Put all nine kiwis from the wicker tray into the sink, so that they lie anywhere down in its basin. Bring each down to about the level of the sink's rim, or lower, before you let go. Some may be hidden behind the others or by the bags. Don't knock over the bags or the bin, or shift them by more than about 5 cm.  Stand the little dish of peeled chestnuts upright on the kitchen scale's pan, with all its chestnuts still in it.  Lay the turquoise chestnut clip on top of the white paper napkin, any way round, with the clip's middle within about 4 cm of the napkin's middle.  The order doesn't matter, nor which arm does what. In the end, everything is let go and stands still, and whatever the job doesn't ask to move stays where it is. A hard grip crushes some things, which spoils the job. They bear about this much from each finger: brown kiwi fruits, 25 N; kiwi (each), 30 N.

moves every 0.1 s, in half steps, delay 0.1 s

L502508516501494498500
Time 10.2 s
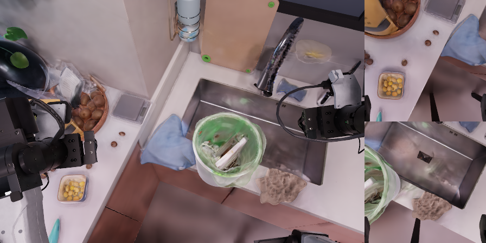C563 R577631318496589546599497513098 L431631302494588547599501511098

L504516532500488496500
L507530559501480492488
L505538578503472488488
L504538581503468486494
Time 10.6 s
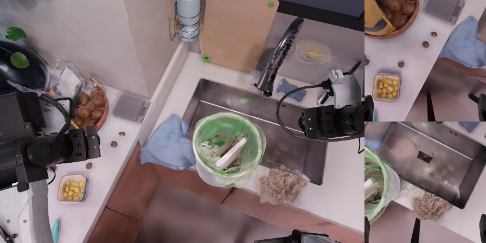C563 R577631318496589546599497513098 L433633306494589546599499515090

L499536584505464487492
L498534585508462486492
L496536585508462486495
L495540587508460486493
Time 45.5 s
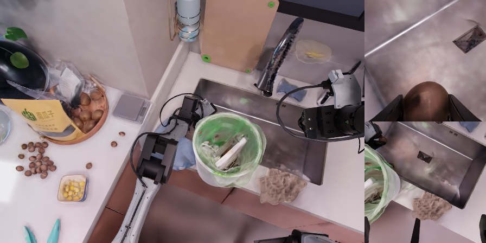C563 R577631319496589546599497513098 L521749379556573540557502418039

hold
hold
L500502500500500500516
L500502500500500500516
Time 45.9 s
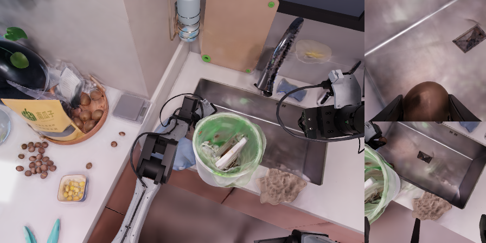C563 R577631319496589546599497513098 L521750379555573540557502418042

L500502500500500500510
hold
hold
hold
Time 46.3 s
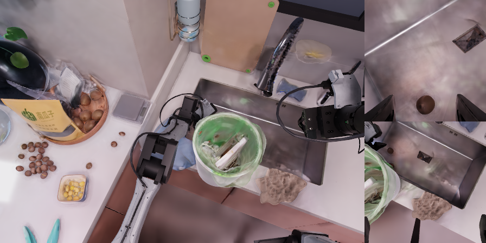C563 R577631319496589546599497513098 L521750379555573540557502418054

L497484501
L495466502
L482428501498496499500
L471400497496492499500
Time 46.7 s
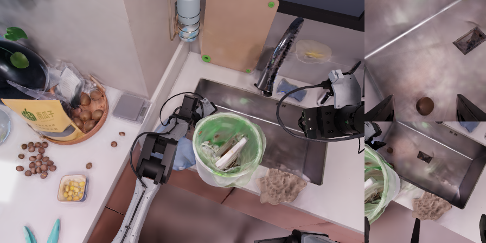C563 R577631319496589546599497513098 L522746380556573540556502417054

L446392485493478497500
L427398477489464496500
L412420467484454496500
L408434467483446493500
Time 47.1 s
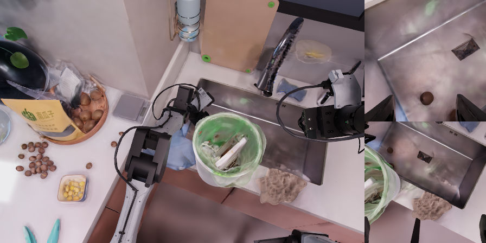C563 R577631319496589546599497513098 L515726378553572544563500423054

L408444465483444493500
L408446465483442493500
L409442470485440494500
L407440469485440494500
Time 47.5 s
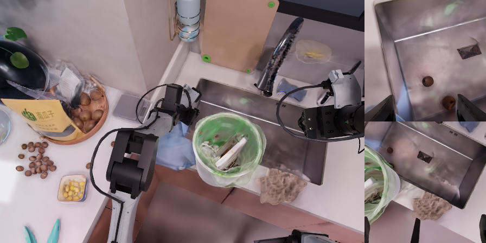C563 R577631319496589546599497513098 L502712372544574551580493441054

L405446468483440493500
L402456465481440494500
L401470462476440495500
L401480458474440496500
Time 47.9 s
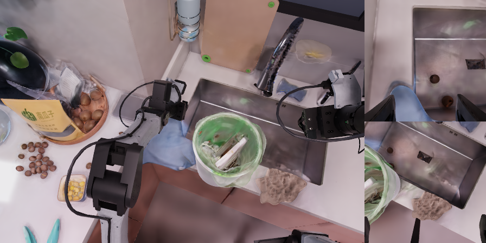C563 R577631319496589546599497513098 L489697369532574559593488464054

L401488458472440495500
L399492455472440495500
L399498457472440495500
L400500460472440495500
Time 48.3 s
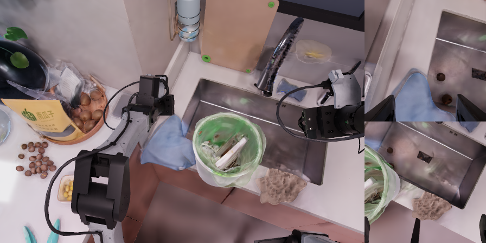C563 R577631319496589546599497513098 L476688366520577561598482490054

L402504465472440495500
L404502470474440494500
L404496476478440495500
L403494478480440496500
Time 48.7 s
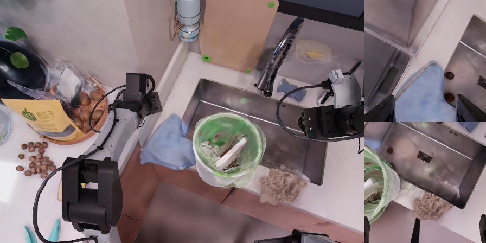C563 R577631319496589546599497513098 L463685363507582557596479518054

L404496481480440496500
L405500479478440495500
L406510477476440495500
L406522475474440496500
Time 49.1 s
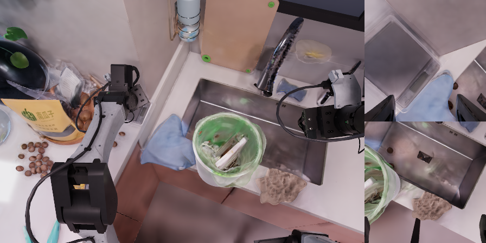C563 R577631319496589546599497513098 L449678363496584554587476543054

L407542473470440494500
L411558470465440495500
L411564469464440494500
L413562465465440495500
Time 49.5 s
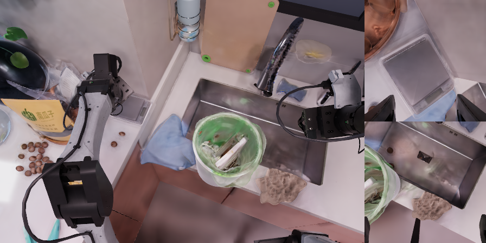C563 R577631319496589546599497513098 L437674363487587548571475566054

L438560466471456497500
L443560466471460497500
L450560469471462497500
L448558475473462498500
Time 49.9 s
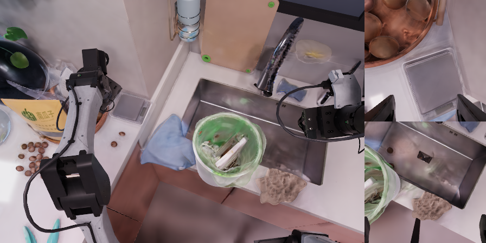C563 R577631319496589546599497513098 L428674361481590539555477580054

L456560471474470500500
L461562469474472500500
L466560473474476500500
L466558478477476499500
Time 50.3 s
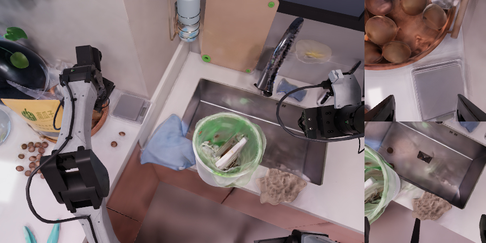C563 R577631319496589546599497513098 L423675360479592533544478587054

L465560475476478501500
L466560471476478501500
L467560474476478501500
L469558477476480501500
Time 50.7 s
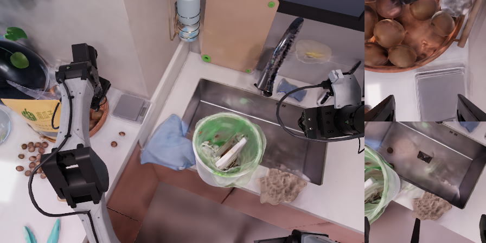C563 R577631319496589546599497513098 L419675360478593530537480591054

L473558476478484502500
L480560475478488502500
L484560474478492502500
L487558478480492503500
